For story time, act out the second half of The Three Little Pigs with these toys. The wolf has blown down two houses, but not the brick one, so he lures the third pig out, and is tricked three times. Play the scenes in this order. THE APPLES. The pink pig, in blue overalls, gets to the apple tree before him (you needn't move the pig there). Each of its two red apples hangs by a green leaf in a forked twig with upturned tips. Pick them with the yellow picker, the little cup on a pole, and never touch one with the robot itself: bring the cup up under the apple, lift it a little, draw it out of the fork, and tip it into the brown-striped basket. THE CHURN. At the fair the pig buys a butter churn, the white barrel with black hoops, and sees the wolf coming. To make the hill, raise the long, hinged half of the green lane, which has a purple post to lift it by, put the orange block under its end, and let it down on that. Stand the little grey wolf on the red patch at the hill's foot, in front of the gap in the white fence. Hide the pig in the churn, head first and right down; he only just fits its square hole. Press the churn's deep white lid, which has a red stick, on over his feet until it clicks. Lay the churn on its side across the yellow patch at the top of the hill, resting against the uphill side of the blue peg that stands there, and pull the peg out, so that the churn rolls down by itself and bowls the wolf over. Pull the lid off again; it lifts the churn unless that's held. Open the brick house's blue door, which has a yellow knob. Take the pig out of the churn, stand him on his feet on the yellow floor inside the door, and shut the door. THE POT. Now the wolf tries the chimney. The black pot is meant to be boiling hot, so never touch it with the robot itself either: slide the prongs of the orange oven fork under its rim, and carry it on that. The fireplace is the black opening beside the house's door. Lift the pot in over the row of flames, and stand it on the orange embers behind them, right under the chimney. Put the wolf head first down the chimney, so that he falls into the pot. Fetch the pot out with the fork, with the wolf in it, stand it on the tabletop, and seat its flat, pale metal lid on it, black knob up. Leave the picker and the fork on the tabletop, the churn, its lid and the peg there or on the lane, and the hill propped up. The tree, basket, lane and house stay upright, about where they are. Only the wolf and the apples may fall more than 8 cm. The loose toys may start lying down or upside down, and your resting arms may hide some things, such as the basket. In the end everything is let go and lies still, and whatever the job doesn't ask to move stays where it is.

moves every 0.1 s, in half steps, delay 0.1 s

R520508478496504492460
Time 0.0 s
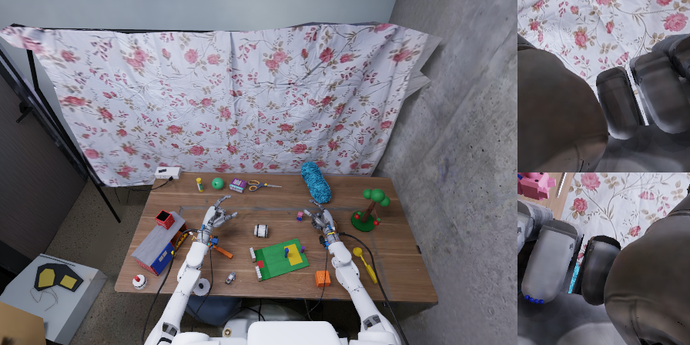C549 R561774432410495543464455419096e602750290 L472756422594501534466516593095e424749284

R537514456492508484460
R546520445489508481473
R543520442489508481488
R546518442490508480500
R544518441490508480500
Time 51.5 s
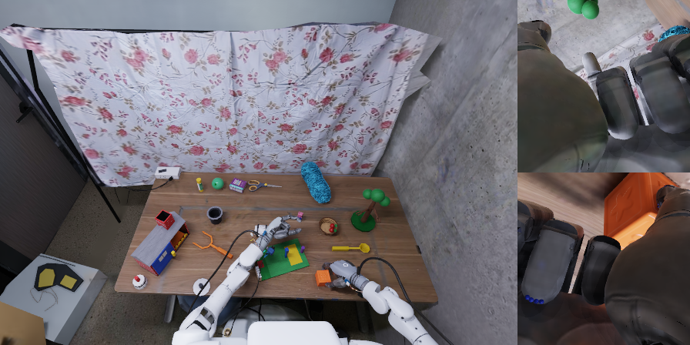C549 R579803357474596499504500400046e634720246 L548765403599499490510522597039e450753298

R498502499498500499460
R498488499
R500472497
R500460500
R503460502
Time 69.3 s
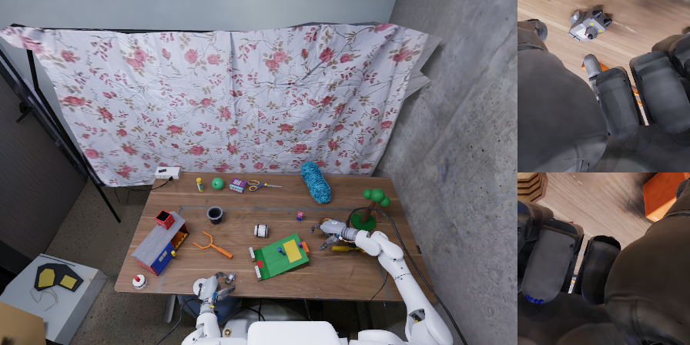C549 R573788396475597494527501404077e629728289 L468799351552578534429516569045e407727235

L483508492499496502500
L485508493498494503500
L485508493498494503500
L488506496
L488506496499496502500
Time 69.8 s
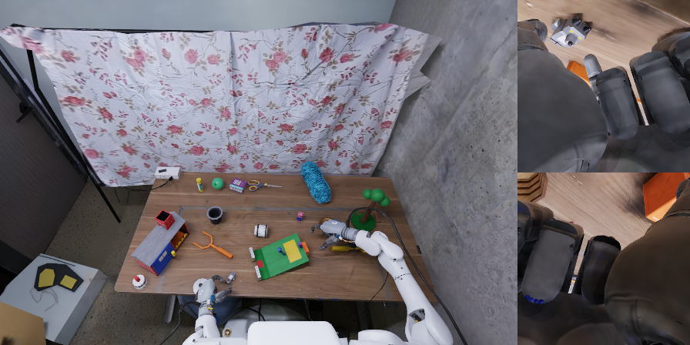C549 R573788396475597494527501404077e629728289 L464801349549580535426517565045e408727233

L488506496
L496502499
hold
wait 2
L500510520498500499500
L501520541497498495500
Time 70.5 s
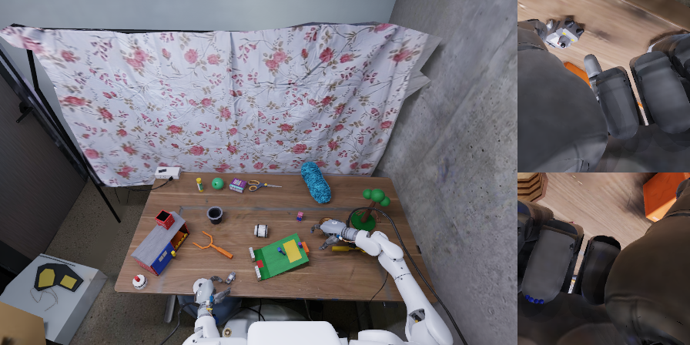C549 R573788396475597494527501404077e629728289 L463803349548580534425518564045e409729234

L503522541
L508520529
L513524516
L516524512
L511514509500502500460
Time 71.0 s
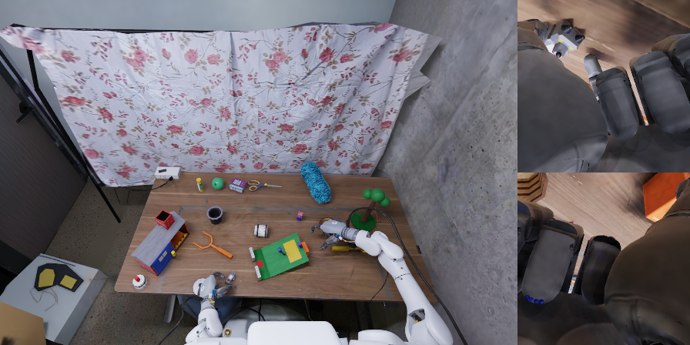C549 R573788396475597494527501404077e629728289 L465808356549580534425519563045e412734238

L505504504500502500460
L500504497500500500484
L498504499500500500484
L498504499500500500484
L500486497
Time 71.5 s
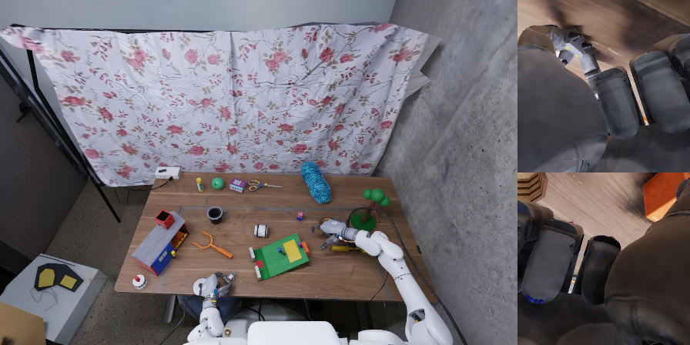C549 R573788396475597494527501404077e629728289 L466808357550579535425519564019e412735239

L500468497
L500454500
L498452503
L499470502
L500486503
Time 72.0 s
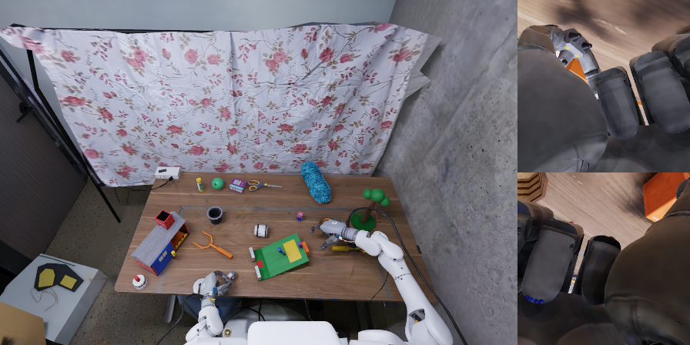C549 R573788396475597494527501404077e629728289 L466800356550580534425519563019e411733238

hold
hold
hold
L508484506504512511490
L515470510510522523490
L520462513512526527490
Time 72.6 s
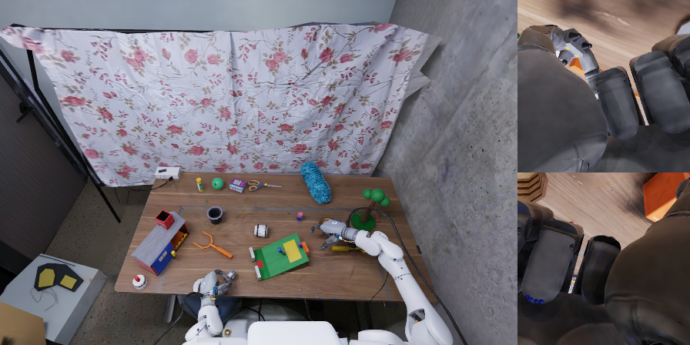C549 R573788396475597494527501404077e629728289 L467798357545583533429511569019e408731242

L523464510510526526490
L524464511512526527490
L524464511512526527490
L525466510510526526490
L523466510512526527490
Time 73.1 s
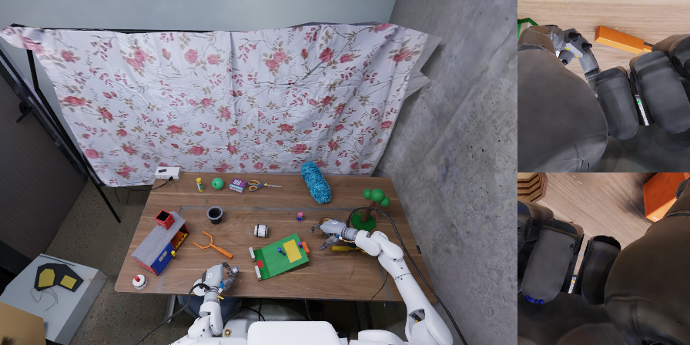C549 R573788396475597494527501404077e629728289 L471790359533589532444490582019e401726253

L523468510512528527490
L523474510510528526490
L521478512510526526490
L520480510512526527490
L521486509510526526490
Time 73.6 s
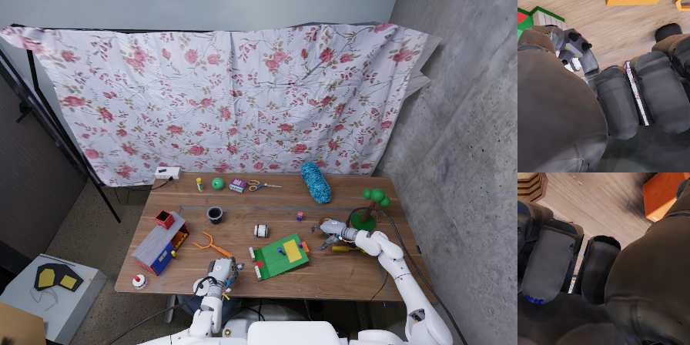C549 R573788396475597494527501404077e629728289 L476782362517592536473469591019e395719265

L521490509509526527490e497494513
L518492509509524527490e498496509
L515494510510524526490
L517492511512526527490
L516490512511526529490
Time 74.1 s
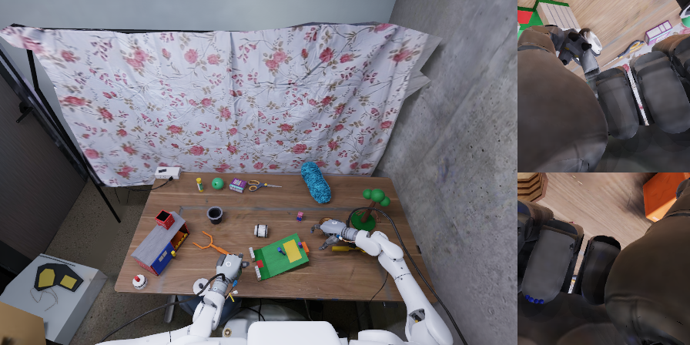C549 R573788396475597494527501404077e629728289 L481780364505591542500458591019e394717269

L516492512509524527490
L514492514512524527490
L516494512512526527490
L516496512512526527490
L514494514512524527490e499498504
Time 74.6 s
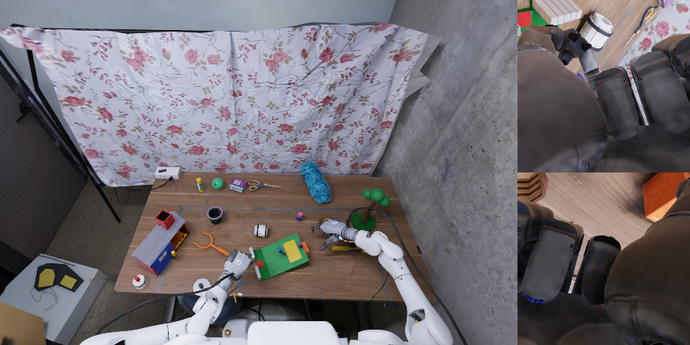C549 R573788396475597494527501404077e629728289 L486778366493585552535454581019e393713273

L514496514512524527490e500500503
L514496514512524527490
L516496515512524527490
L516494518512526527490
L516494518512526527490
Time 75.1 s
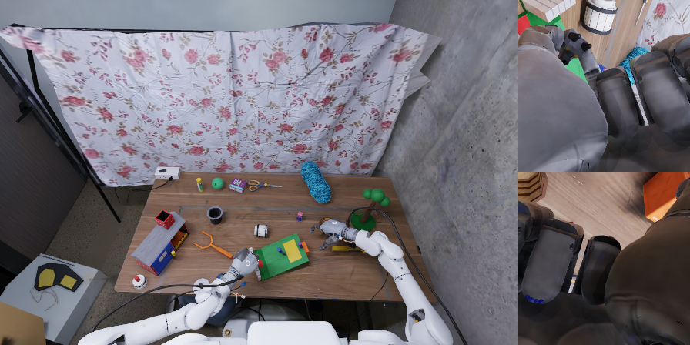C549 R573788396475597494527501404077e629728289 L490778368486578561561458568019e393712275

L515498520513524528490
L516500518515524527490e507518508
L518506516513524526490e509524507
L516510515510524526490
L516512515510522523490
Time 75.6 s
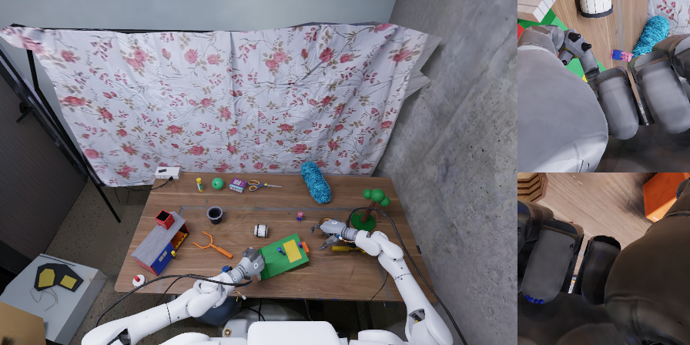C549 R573788396475597494527501404077e629728289 L495780371483566573585472545019e394715279

L515506517511520519490
L513510510508516516490
L507504508504508511490e509518502
L508504506504508508490e510520500
L509506507506512512490
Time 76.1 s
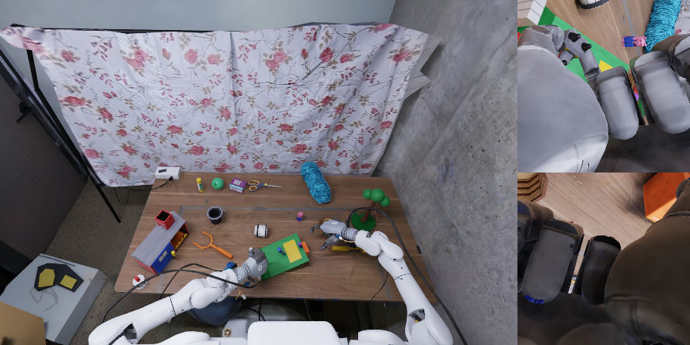C549 R573788396475597494527501404077e629728289 L498782373484559579593482532019e396719282

L509510507504512514490
L511504509506512512490
L508502506503508505490
L503500502
hold
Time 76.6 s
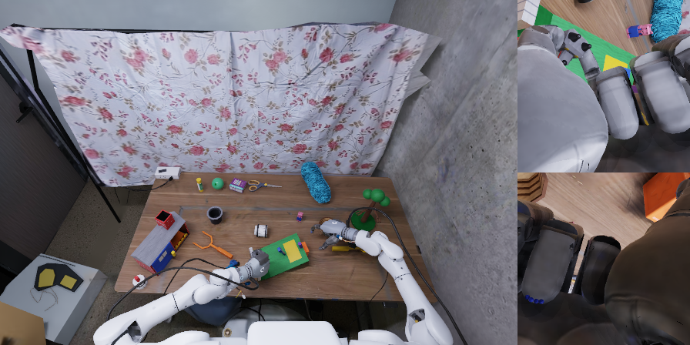C549 R573788396475597494527501404077e629728289 L499784374486556582596488524019e398721284

hold
hold
L508506506506510512490
L514514511510520523490
L514508508506514515490
L508508506502506504490
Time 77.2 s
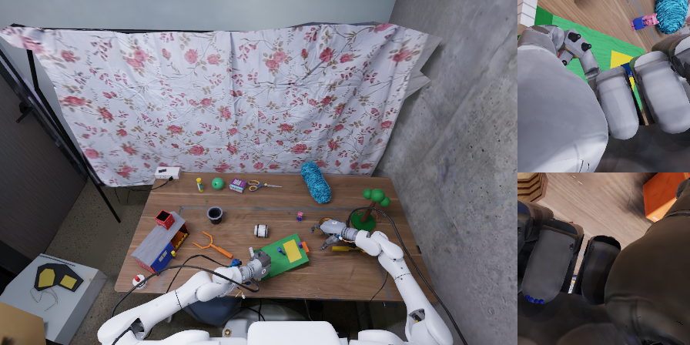C549 R573788396475597494527501404077e629728289 L501785375488551585599497515019e399723286

L503516502500504503490
L503520500
L504516501502502501490
L504514501
L503516500500502503490
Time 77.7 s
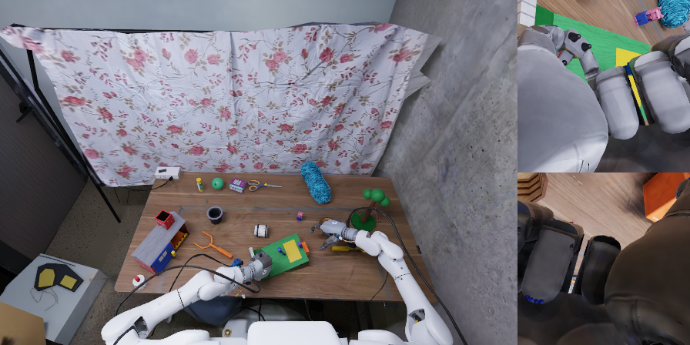C549 R573788396475597494527501404077e629728289 L501789376489550586599499513019e401724287

L502516497
L504510498
L503502500
hold
hold
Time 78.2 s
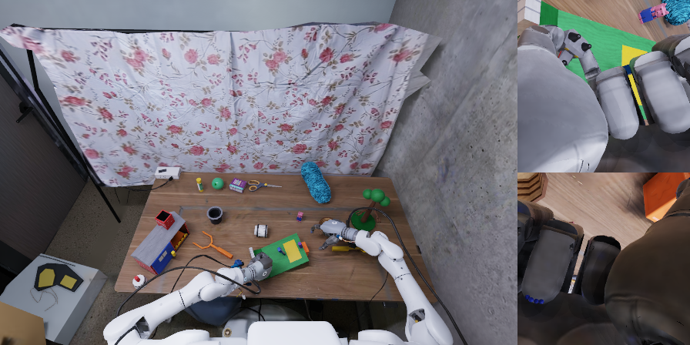C549 R573788396475597494527501404077e629728289 L502791376489550586599500513019e401725287

hold
L502506501496500502490
L502512501492498504490
L500514503
L502516504
L500514500
L501512498
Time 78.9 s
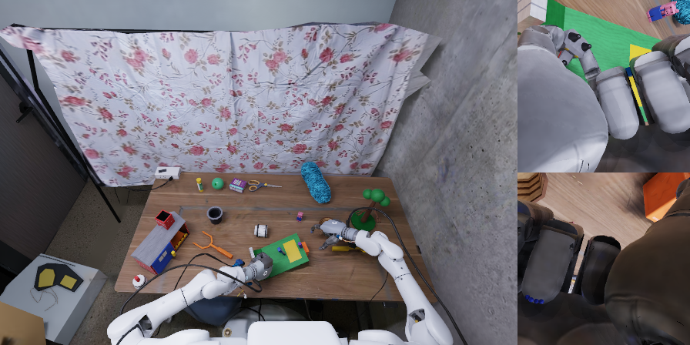C549 R573788396475597494527501404077e629728289 L502794376487552584599502513019e403727289

L501514498
L500516497
L501516496
L502518497
L502516497
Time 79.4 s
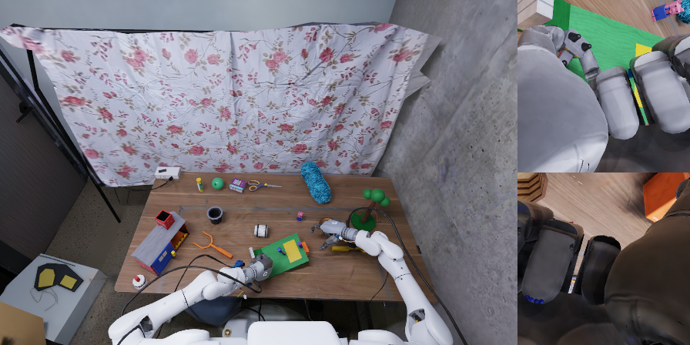C549 R573788396475597494527501404077e629728289 L502797376487552584599502513019e403728288

L500510497498500499532
L500504497498500499532
L500504497500500500523
hold
L498504499
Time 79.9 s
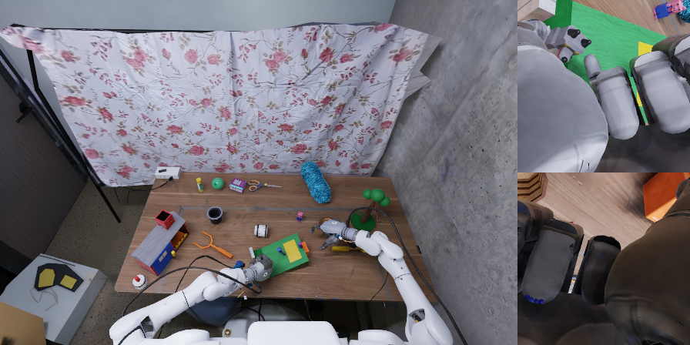C549 R573788396475597494527501404077e629728289 L502798376488553584599502513045e404729288

hold
hold
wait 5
L502464484498498499500
L505430468498496496500
L507420488493490487538
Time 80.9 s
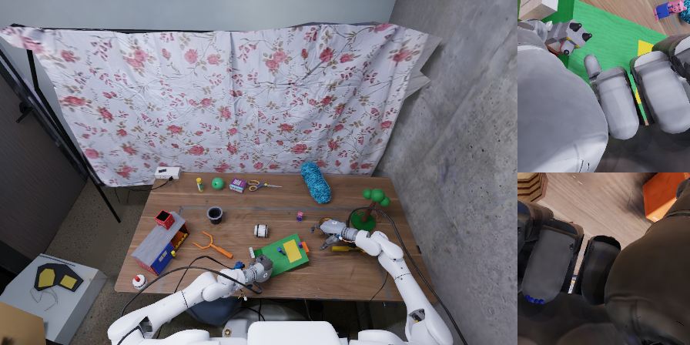C549 R573788396475597494527501404077e629728289 L502795373487554583599501515045e403727288

L500434510486484479538
L492446532487478477517
L492454539489478476500
L493466535484478475500
L493472535484478475500
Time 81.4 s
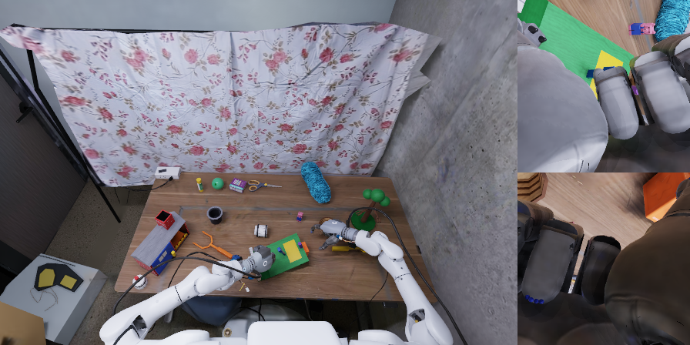C549 R573788396475597494527501404077e629728289 L502781376487567573594485531083e400723288

L493478538486478476500
L493484535484478475500
L494490533484478475500
L494494533484478475500
L495500532483478474500
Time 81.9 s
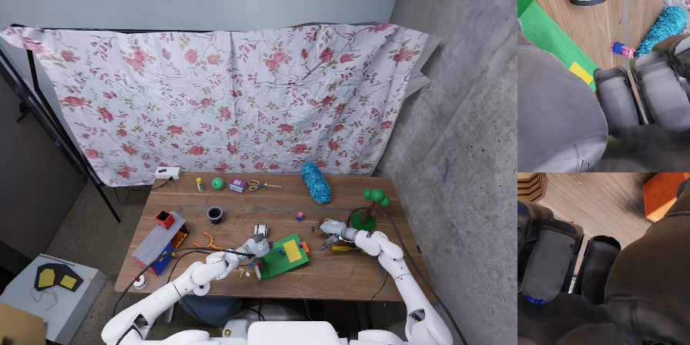C549 R573788396475597494527501404077e629728289 L501777385492581558579470554083e402726288

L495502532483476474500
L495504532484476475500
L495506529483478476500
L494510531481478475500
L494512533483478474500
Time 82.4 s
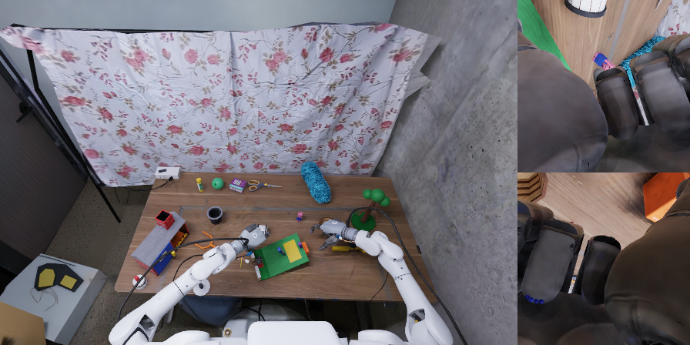C549 R573788396475597494527501404077e629728289 L500778392502590543558464573083e406731287

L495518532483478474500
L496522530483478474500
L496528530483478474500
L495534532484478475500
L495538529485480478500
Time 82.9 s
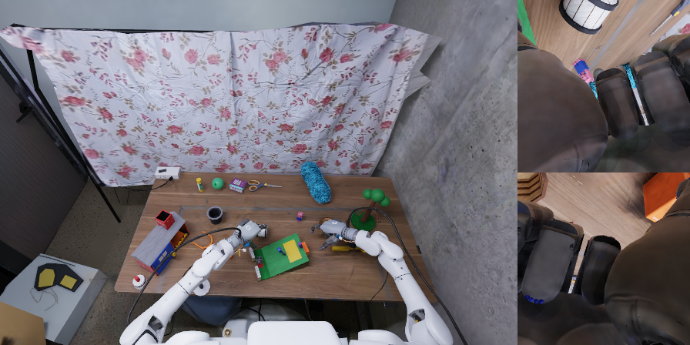C549 R573788396475597494527501404077e629728289 L500783399515594532536465586083e411737287

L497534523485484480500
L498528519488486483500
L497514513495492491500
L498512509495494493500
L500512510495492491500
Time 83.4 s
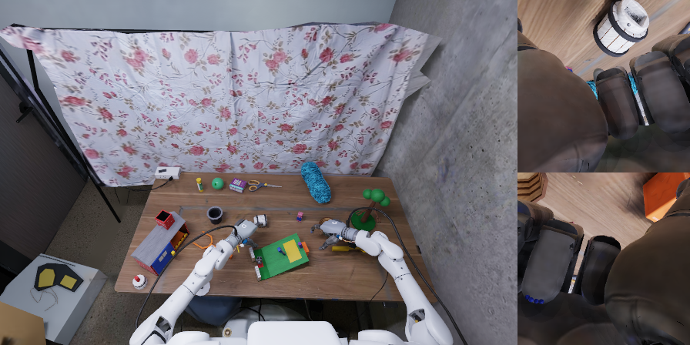C549 R573788396475597494527501404077e629728289 L499791404525594525521470593083e416742287

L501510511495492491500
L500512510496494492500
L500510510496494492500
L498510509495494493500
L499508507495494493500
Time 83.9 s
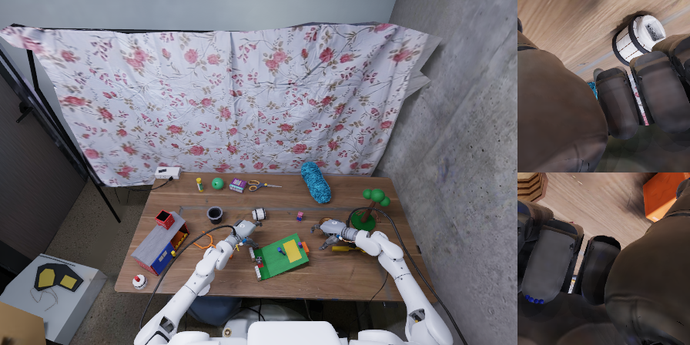C549 R573788396475597494527501404077e629728289 L499794406530593522514473595083e419744287

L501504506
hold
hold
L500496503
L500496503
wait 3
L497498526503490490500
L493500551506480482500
